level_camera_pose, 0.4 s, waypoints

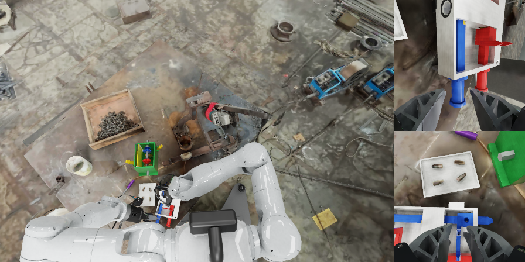R -160 1119 162, -41 91 8, 19 0 98, 20. L -219 1155 33, 69 71 -14, 70 -71 -14, 30. Camera 1213, -1 91 41, 100 1 0
R460780290459591508519500598020 L445789258569571486570429486030

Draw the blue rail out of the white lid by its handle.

R458786291459591508519500598020 L448792257570571486569429486030
